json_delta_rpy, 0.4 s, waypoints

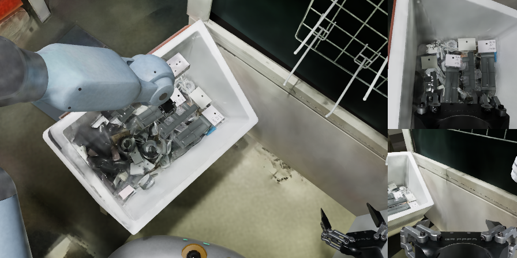R 303 -316 576, 78 25 -57, 29 -96 -2, 104. L 502 144 481, 19 3 -98, -63 -76 -14, 55. Camera 164 -2 1520, 26 5 -96, 18 -98 0

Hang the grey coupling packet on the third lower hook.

{"left": {"position": {"x": 22.5, "y": 23.3, "z": -127.5}, "rotation": {"roll": 5.5, "pitch": 4.7, "yaw": -0.2}, "grip": 0.52}}
